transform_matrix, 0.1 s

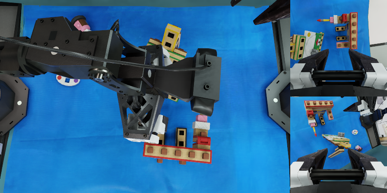R 76 -167 400, -35 54 -76, 35 83 43, 52. L -75 -23 315, -11 -40 -91, -99 14 6, 52. Camera -163 15 770, 23 -1 -97, 0 -100 1
right matrix: -0.870 0.348 -0.348 0.076 0.116 0.832 0.543 -0.167 0.479 0.432 -0.764 0.400; gripper: 0.052
left matrix: -0.105 -0.988 -0.112 -0.075 -0.906 0.141 -0.398 -0.023 0.409 0.060 -0.910 0.315; gripper: 0.052

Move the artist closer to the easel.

right matrix: -0.871 0.347 -0.347 0.075 0.114 0.831 0.544 -0.166 0.477 0.434 -0.764 0.402
left matrix: -0.077 -0.993 -0.094 -0.111 -0.871 0.113 -0.478 -0.026 0.485 0.045 -0.874 0.337
